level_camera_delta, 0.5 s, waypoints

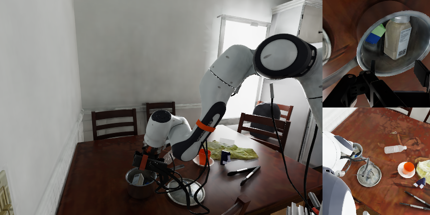R -61 468 704, -21 90 39, -97 -25 5, 62. Camera 601, 1 22 98, 100 -3 0

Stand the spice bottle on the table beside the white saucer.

R484505519504504502500
